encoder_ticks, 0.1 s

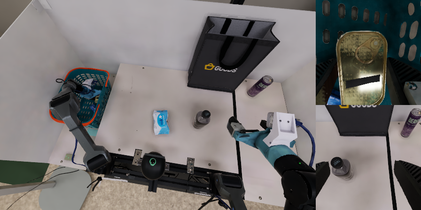R joints 1 41 -66 1 71 1, 204 -276 463, 76 4 -65, 4 -100 -2, 94. L joints 37 141 -96 -27 55 46, 401 492 37, 20 -30 -93, 12 -94 33, 63. Camera 1 15 947, 41 7 -91, 16 -99 0
2054,2511,1297,2060,2851,2064,94,2469,3650,954,1741,2669,2574,63

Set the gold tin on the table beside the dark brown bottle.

2054,2511,1297,2060,2851,2064,94,2471,3572,928,1765,2764,2530,22
